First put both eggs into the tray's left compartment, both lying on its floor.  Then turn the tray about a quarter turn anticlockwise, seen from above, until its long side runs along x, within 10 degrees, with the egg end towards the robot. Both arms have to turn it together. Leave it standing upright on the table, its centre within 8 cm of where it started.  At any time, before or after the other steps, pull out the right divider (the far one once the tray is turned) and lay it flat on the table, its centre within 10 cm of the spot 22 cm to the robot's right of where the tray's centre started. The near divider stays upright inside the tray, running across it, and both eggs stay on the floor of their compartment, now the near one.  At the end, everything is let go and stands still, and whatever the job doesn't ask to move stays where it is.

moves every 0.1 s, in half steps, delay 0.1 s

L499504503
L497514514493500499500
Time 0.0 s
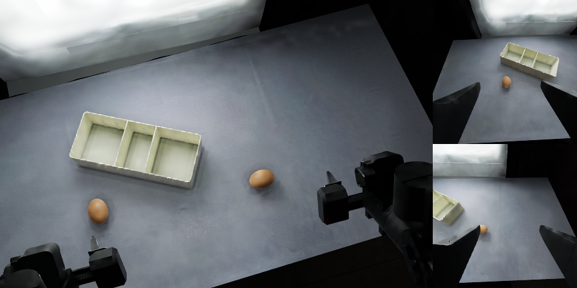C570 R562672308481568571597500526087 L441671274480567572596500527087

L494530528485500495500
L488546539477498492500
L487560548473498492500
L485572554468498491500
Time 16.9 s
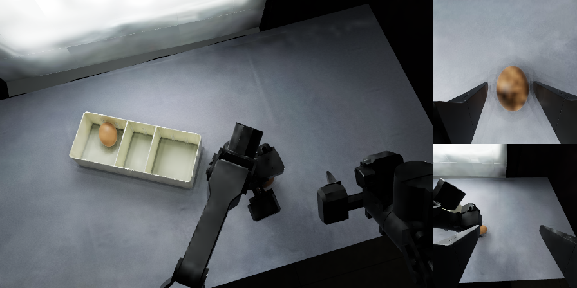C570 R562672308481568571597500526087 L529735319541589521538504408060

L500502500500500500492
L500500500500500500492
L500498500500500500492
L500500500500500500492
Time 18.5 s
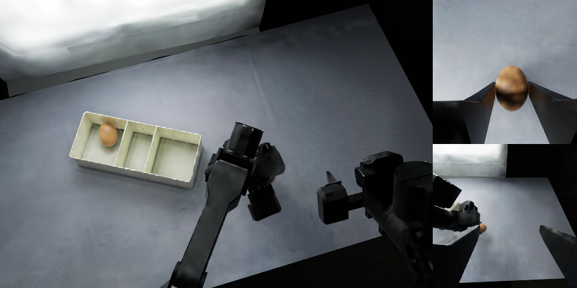C570 R562672308481568571597500526087 L529730319542588523537506407041

L500472500
L502472499506500498500
L500472500
L499472498504500498500
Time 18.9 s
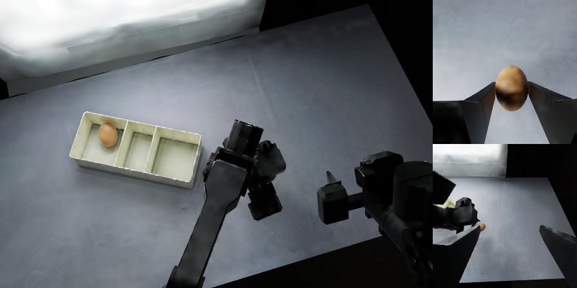C570 R562672308481568571597500526087 L529725319543587525538508408041

L500472500504500498500
L500470500506500498500
L500472500
L500474500503500497500
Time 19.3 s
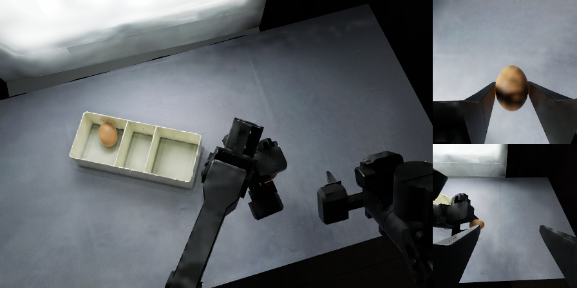C570 R562672308481568571597500526087 L529719319544585528538510408041

L500470500505500496500
L499472498
L500482500
L500492500
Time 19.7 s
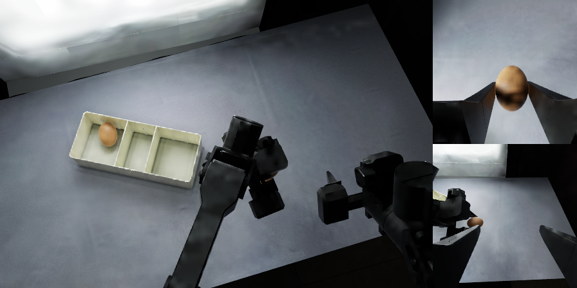C570 R562672308481568571597500526087 L529715319546584530538512408041

hold
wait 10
L474498515503492501500
L406502549502466504500
L313504583501432508500
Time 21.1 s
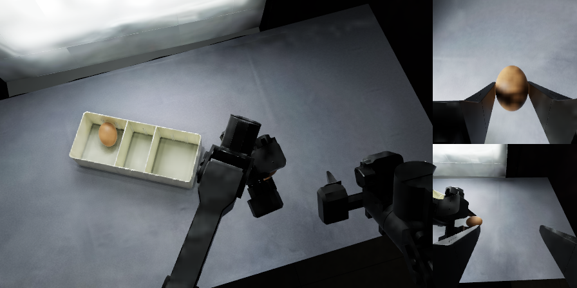C570 R562672308481568571597500526087 L525714321544584532542512410041

L232500595499404509500
L180496579501390508500
L298496539502432506500
L299496515504432505500
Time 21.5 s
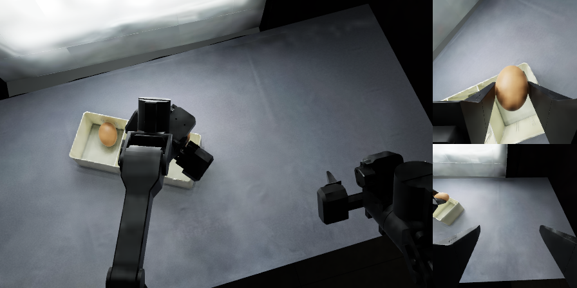C570 R562672308481568571597500526087 L474714337512586550586517452041

L268494498507420506500
L245490483509414505500
L327492478506442504500
L446498490503480501500
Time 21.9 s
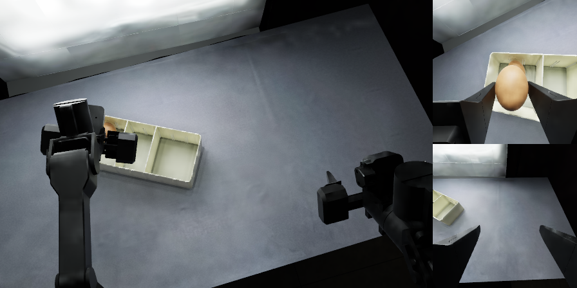C570 R562672308481568571597500526087 L431713337481583552598522500041

L494496500
hold
hold
hold
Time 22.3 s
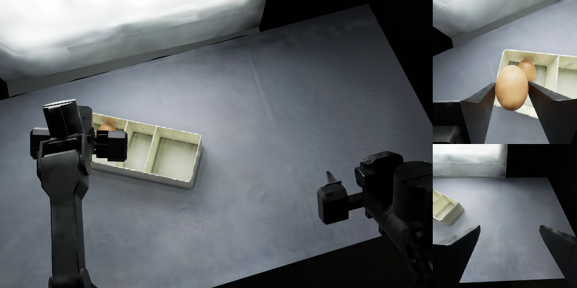C570 R562672308481568571597500526087 L428712337479583552597522504041

hold
R500500500500500500460 L500512500497500499500
R500500500500500500460 L500524500
R500500500500500500460 L499532498496500500500
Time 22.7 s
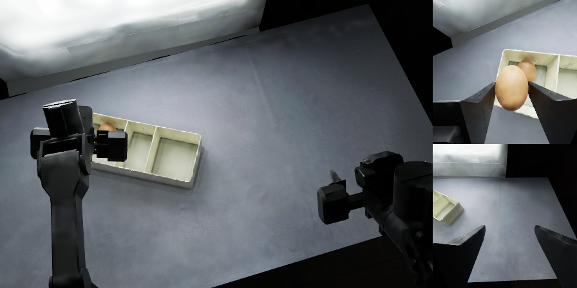C570 R562672308481568571597500526061 L428714337479583551597522504041

R500500500500500500460 L497534499493500499500
R499500498500500500471 L500530500495500498500
R500498500500500500483 L498528501496500500500
L500530500496500500500
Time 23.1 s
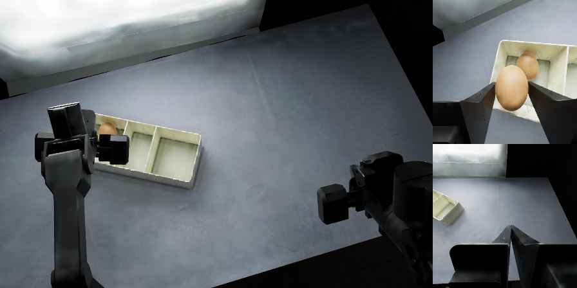C570 R562672308481568571597500526000 L428720336480585548598521504041

L500530500495500498500
L500530500
L500532500496500500500
L500526500
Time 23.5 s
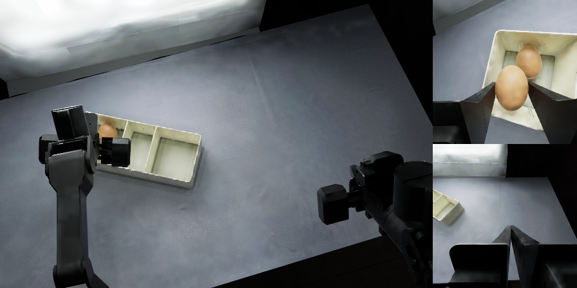C570 R562672308481568571597500526000 L428725336480587546598521503041

L500518500496500500500
L500510500
L498506501
L498504501
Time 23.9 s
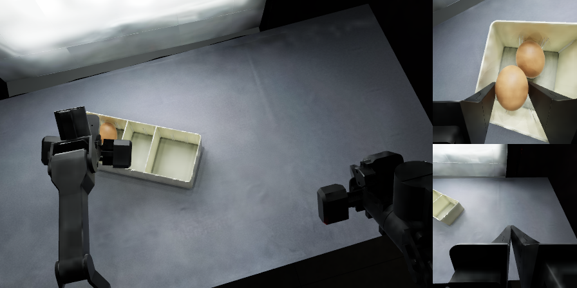C570 R562672308481568571597500526000 L428729336481588544598520502041

L503504501
L502502499500500500514
L502500499500500500508
L500500500
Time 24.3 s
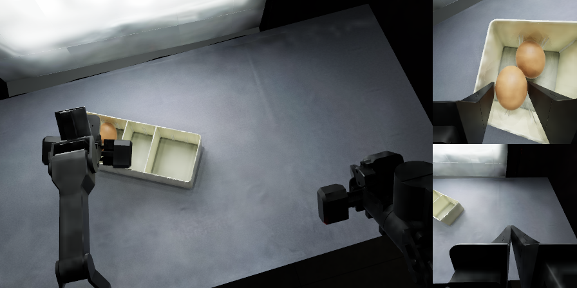C570 R562672308481568571597500526000 L428730336481588544598520502050

L500498500500500500494
L500488500502500499506
L499482498
L500478500503500501500
